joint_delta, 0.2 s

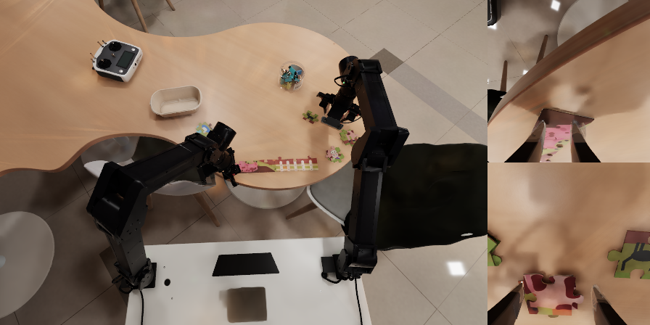R joints -6 149 143 -81 0 -150, 510 -351 25, 0 0 -100, 57 82 0, 59. L joints -38 112 74 -33 11 -146, 327 22 15, 11 -33 -94, 95 33 -1, 23. Camera 11 -4 805, 39 -1 -92, -4 -100 -1

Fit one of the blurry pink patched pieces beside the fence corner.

R497502496507504497501 L500500500500500500499
